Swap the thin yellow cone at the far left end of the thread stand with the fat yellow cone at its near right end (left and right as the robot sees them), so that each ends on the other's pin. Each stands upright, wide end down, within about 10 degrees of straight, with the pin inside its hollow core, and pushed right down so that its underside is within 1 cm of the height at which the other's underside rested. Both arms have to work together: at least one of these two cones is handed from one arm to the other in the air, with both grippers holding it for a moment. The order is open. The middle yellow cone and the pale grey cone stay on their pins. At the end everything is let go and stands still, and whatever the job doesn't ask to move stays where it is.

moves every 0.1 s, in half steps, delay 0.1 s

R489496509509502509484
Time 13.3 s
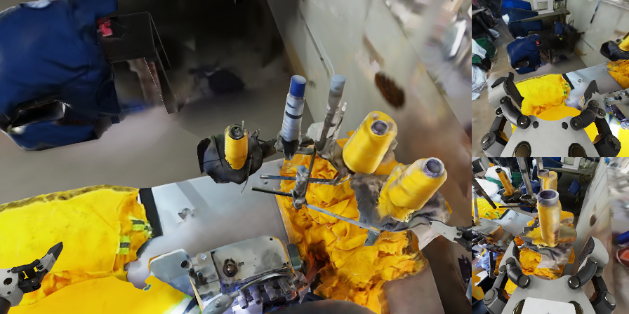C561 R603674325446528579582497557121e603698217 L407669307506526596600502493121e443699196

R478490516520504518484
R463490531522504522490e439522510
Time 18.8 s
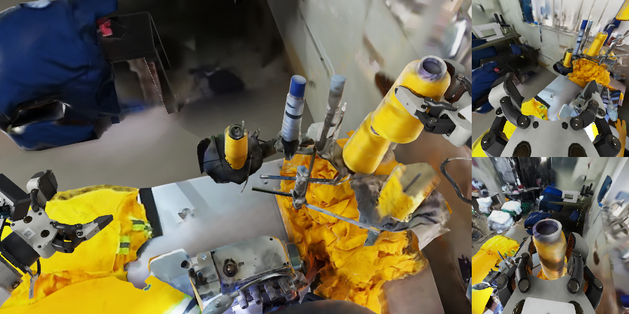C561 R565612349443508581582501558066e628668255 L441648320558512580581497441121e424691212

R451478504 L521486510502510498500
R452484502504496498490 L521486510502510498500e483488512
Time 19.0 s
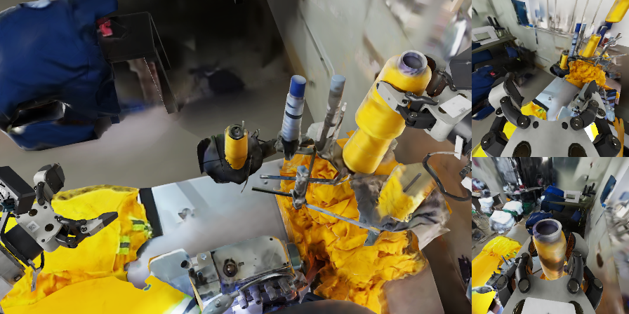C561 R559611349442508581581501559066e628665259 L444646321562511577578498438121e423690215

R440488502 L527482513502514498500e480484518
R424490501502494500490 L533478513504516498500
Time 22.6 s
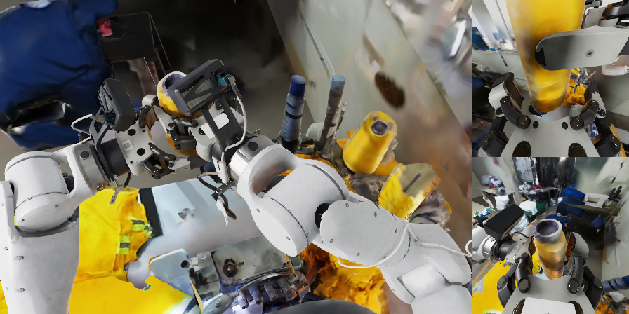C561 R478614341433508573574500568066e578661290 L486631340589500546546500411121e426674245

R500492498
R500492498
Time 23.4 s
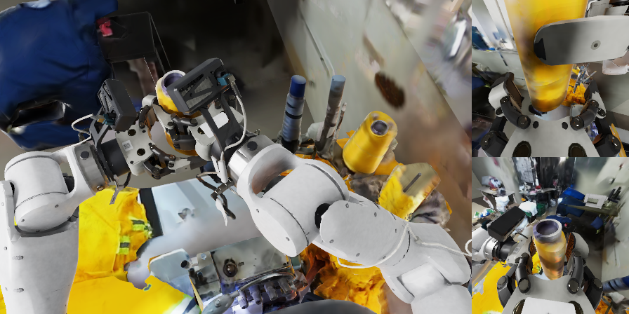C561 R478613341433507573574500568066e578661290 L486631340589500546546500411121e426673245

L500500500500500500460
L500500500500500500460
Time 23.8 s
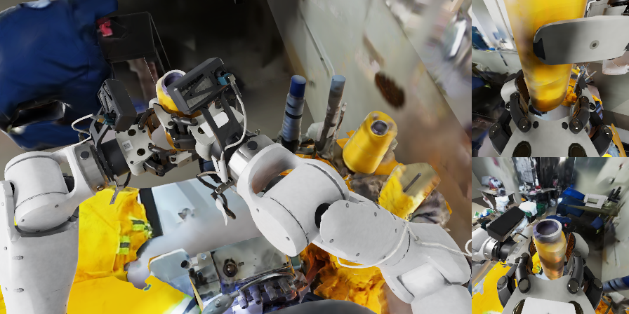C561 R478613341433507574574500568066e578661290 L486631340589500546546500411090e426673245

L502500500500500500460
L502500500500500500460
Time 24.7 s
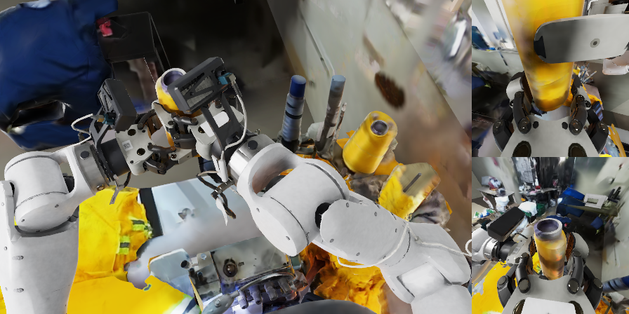C561 R478613342433507574574500567066e578661290 L486631340588500547547500412074e426673245

R498502498500500500522
R498502498500498500519
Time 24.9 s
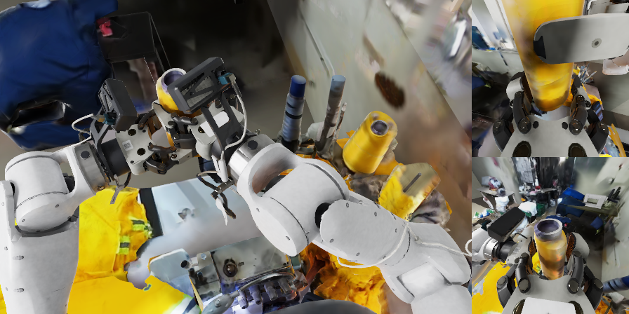C561 R478612341433507574574500568075e578661290 L486631340589500547547500411074e426673245

R502502500500500500505 L496498502
R502502502 L496498502
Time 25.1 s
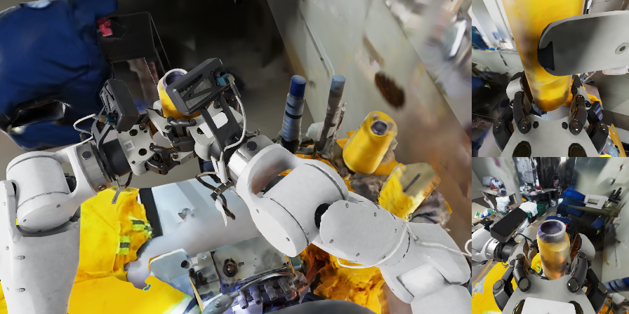C561 R477612341432507573573500568086e578661290 L486631340589500546546500411074e426674245

R502504502 L496498502
R502504502
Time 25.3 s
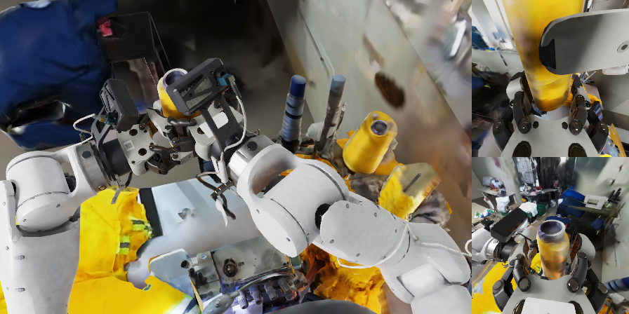C561 R477612341432507573573500568086e578661290 L486631340589500546546500411074e426673245

R518512500500508500500 L476502522
R534518497500518500500 L456504542
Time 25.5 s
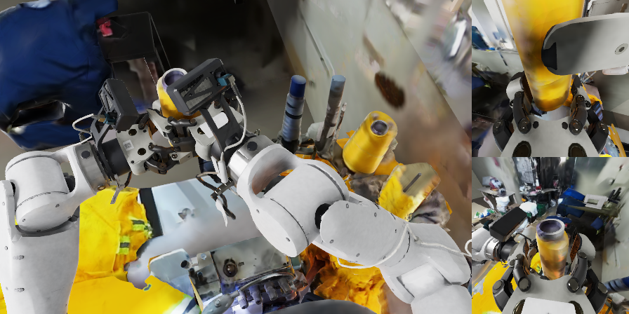C561 R478613341433507574574500567086e579661290 L486631341589500546546500411074e426673245

R535518495500516500500 L451502548
R525520510502520500500 L450508538500494498490
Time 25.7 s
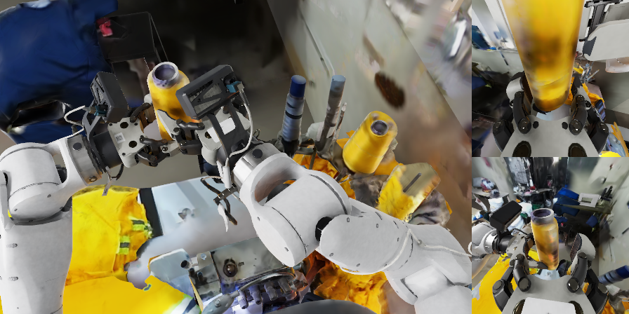C561 R482614341438507578579500562086e580662290 L481632345589501546546500411074e425670247

R522526528500526500500 L443520531500490498490
R512528527500522498500e472520493 L445526525498490500490e475490492
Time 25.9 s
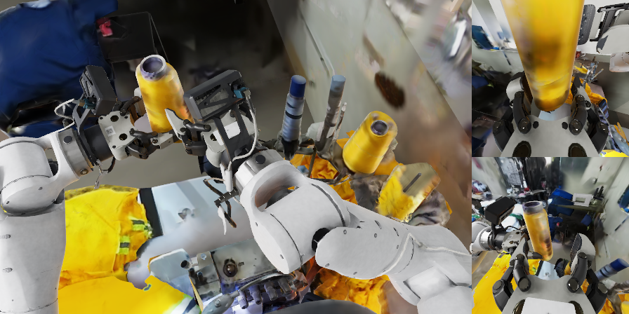C561 R485617343445506583584501555086e581662290 L476633349588500548548501412074e424668248

R513520529502524498500e463528489 L446532519498490500490e471496483
R511530529498526500500 L442540515500488502490
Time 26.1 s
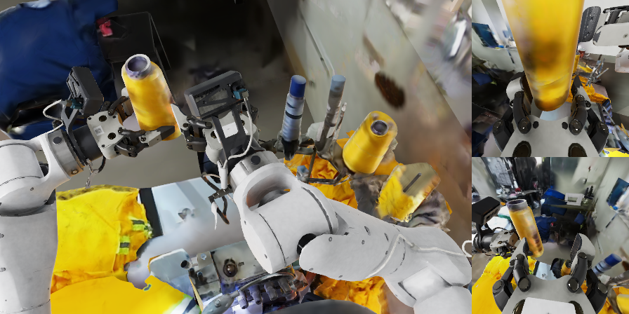C561 R487618347453505588588499547086e579663289 L470635351586500551551500414074e422668247

R510528527498522502500 L449540511500490500490
R512526527500522500500e463524487 L447540511498490498490
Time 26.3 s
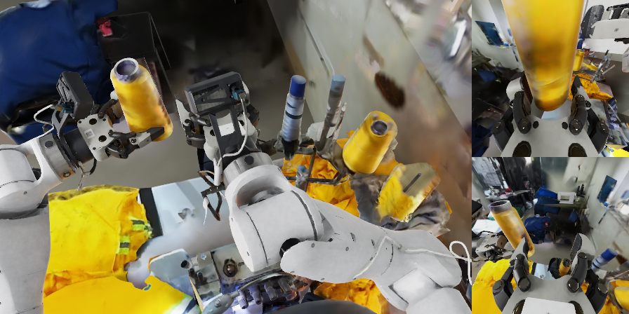C561 R489622350462506592592500538086e575665288 L465639352584500555555501416074e420668245

R517524532500526500500e453532482 L443540513498488498490e478504478
R508532527496522500500 L445538511498488500490e474500478
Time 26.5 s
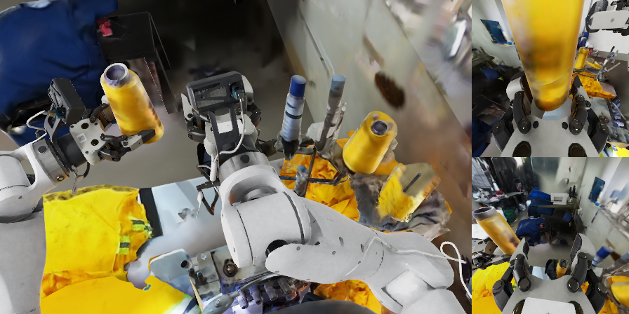C561 R491623353471505596596499529086e573667287 L459642353582499558558501418074e419669244

R513532533498528500500 L471528505498494502490
R520534542500534500500e444524479 L494512501
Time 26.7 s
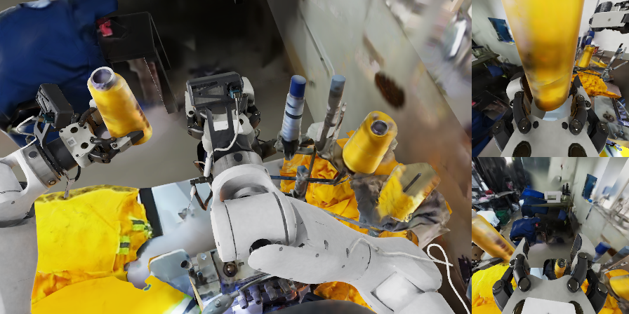C561 R493627356480506598598500520086e568669286 L454645354580500561561500420074e417669242

R518546542500534500500e435536466 L502504500
R515564537496534502500 Le481490490
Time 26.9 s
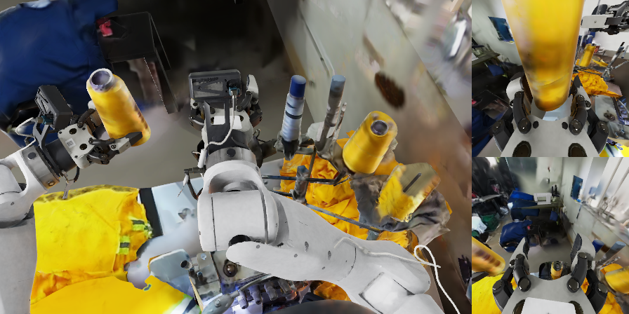C561 R496629361493504600600499507086e564671284 L454646355579500561561500421074e416669242

R510548525498522502500 Le475486490
R508548519498516500500e461530464 L500504500
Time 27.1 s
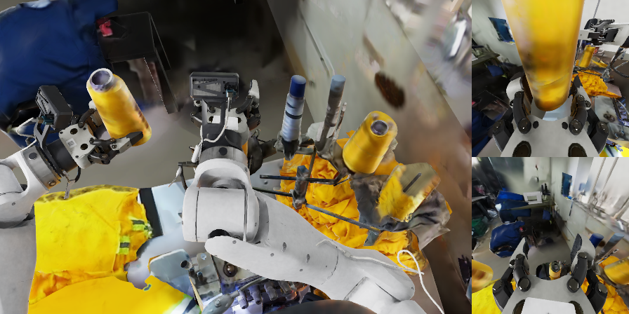C561 R498635364504505600600500496086e559674281 L454646355579500561561500421074e415668241

R514556521500520500500e454540454
R512584523494522499500
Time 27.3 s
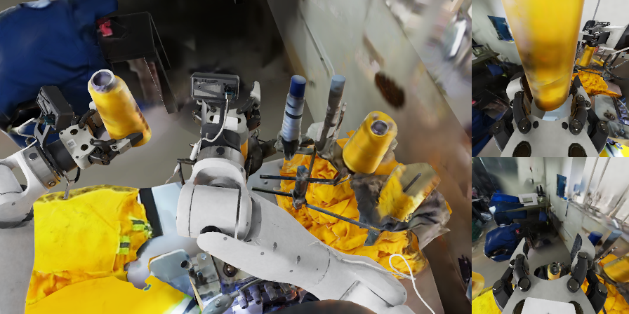C561 R499638367511503599599500489086e555676278 L454646355580500561561500420074e414668241

R507554515496514500500 Le479486490
R505552509498508500500e468526457 Le475484490
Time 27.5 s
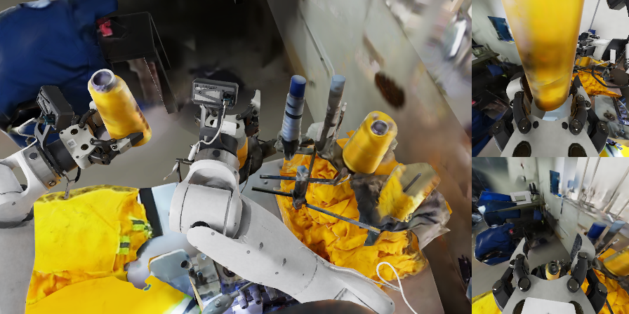C561 R501646369518505598598500482086e551679274 L454646355580500561561500420074e413667241

R509558509502510502500e459534442 L498504500
R507590511494510501500
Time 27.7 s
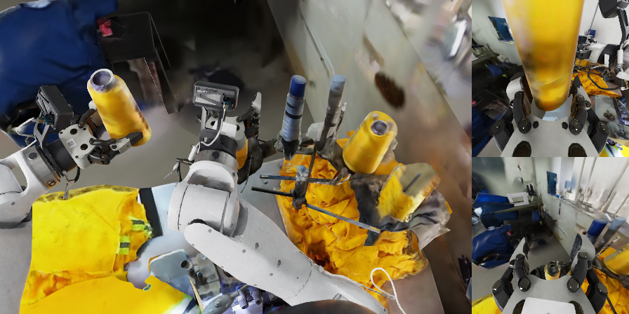C561 R502649370521503598598500479086e548681270 L454646355579500561561500421074e412666240

R501562506494506501500
R500556502e477516462 Le481486492
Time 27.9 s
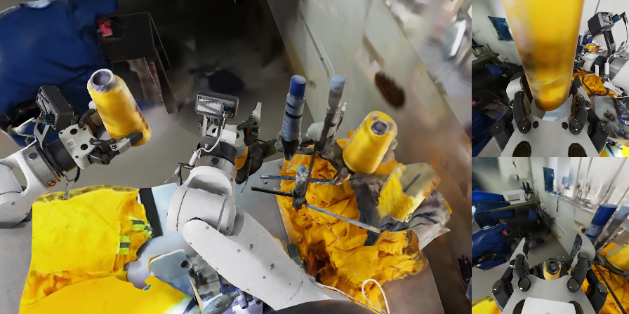C561 R502657371524504597597500476086e545684265 L454646355580500561561500420074e411666240

R500562500e480520456 Le479482492
R498584498
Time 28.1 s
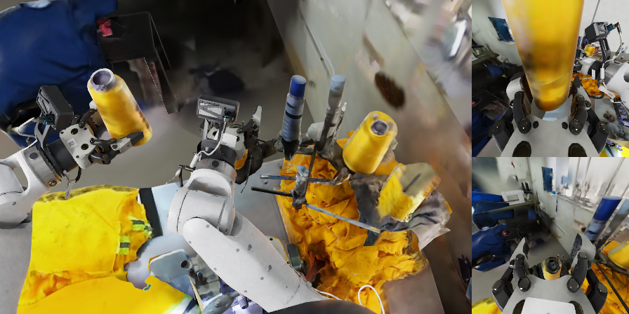C561 R503661371525504597597501475086e543686262 L454646355580500561561500420074e410665240

R498560498
R500544500e486508475
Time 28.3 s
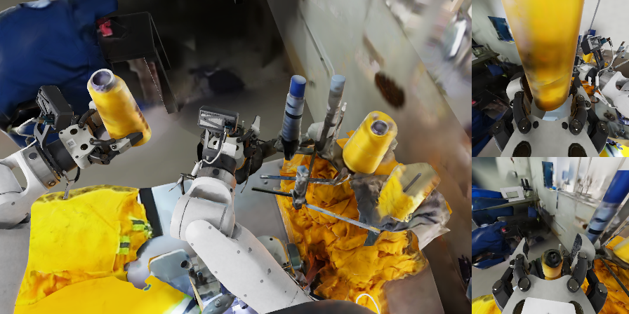C561 R502668371524505597597500476086e543687258 L454646355580500561561500420074e409664239

R502538500e482506472
R496546500 Le483484492
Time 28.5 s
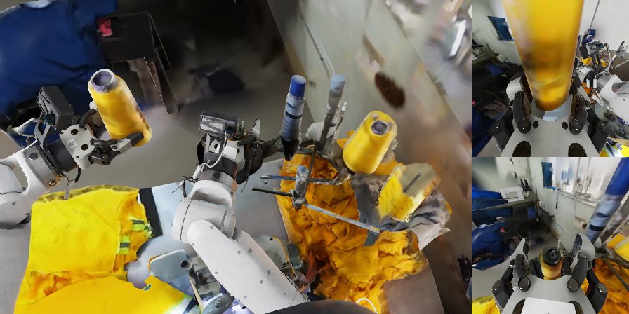C561 R503672371525504597597500475086e542688256 L454646355580500561561500420074e409664239

R496536500 Le481482492
R498526500
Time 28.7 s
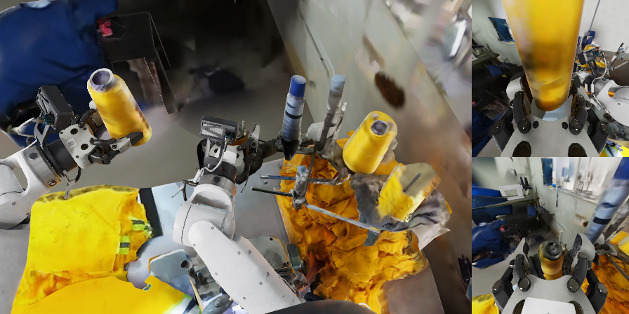C561 R503676371524505597597500476086e541689254 L454646355579500561561500421074e408662239

R500520500e486500483
R500516500e484500482
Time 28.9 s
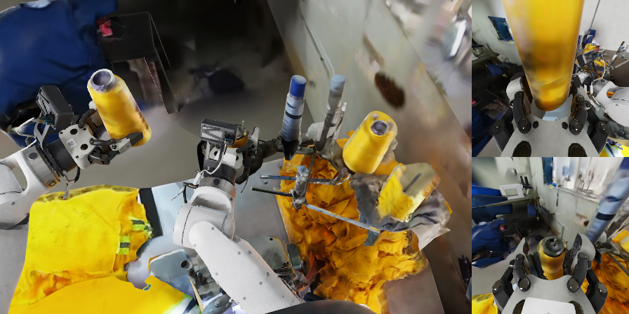C561 R503678371525505597597500475086e541689254 L454646355579500561561500421074e407662239

R496518498
R498516500 Le484484495
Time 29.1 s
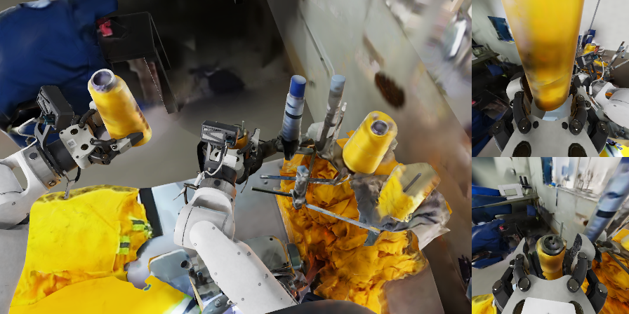C561 R503679371525505597597500475086e539689252 L454646355580500561561500420074e407661239

R498516500 Le484482495
R498514500
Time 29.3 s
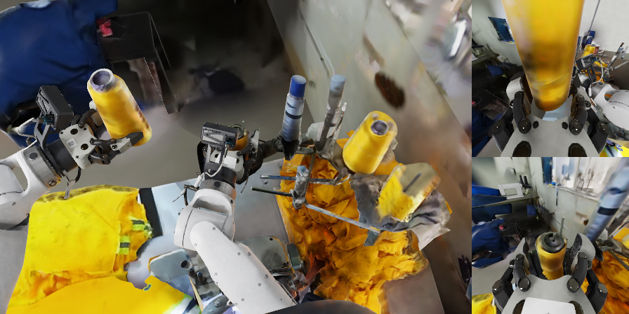C561 R503681371525505597597501475086e539689252 L454646355579500561561500421074e406660238

R498508500
hold
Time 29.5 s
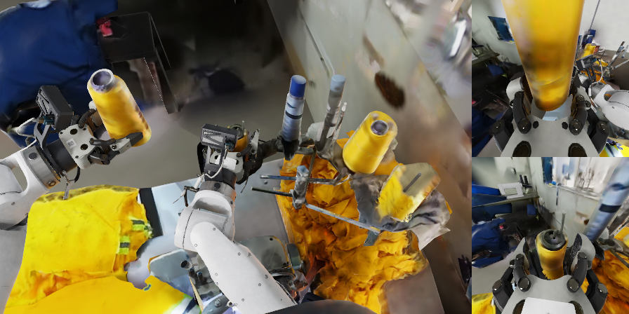C561 R503682371525505597597500475086e539689251 L454646355579500561561500421074e406660238

hold
hold
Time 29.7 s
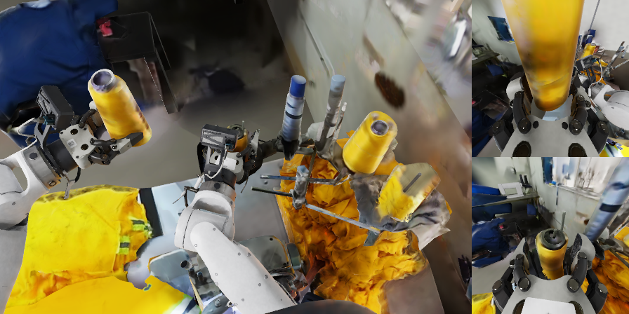C561 R503682371525505597597500475086e539689251 L454646355580500561561500420074e406660238

hold
hold
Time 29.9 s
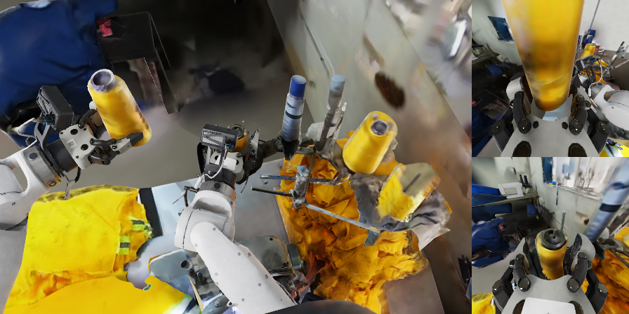C561 R503682371525505597597500475086e539689251 L454646355580500561561500420074e405660238

hold
hold
